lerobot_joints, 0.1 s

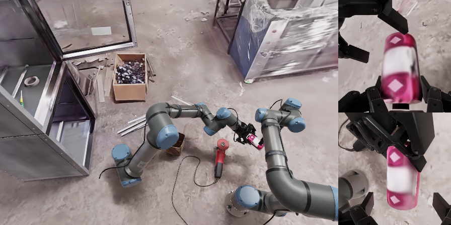R joints -83 -81 -108 -99 101 -60, 345 -424 254, -32 15 -94, 85 -40 -35, 88. L joints -136 -124 -88 -17 57 68, 359 -376 216, -1 -78 -63, -79 39 -47, 57. Camera -365 -62 1357, 54 19 -82, 33 -94 0
{"right_j1.pos": -82.8, "right_j2.pos": -80.9, "right_j3.pos": -107.7, "right_j4.pos": -99.0, "right_j5.pos": 101.3, "right_j6.pos": -60.1, "right_grip.pos": 100, "left_j1.pos": -135.7, "left_j2.pos": -124.2, "left_j3.pos": -87.6, "left_j4.pos": -16.7, "left_j5.pos": 56.6, "left_j6.pos": 68.4, "left_grip.pos": 65}

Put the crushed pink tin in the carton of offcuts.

{"right_j1.pos": -82.8, "right_j2.pos": -80.9, "right_j3.pos": -107.6, "right_j4.pos": -99.0, "right_j5.pos": 101.3, "right_j6.pos": -60.1, "right_grip.pos": 100, "left_j1.pos": -135.0, "left_j2.pos": -123.9, "left_j3.pos": -87.6, "left_j4.pos": -17.1, "left_j5.pos": 57.4, "left_j6.pos": 67.7, "left_grip.pos": 19}
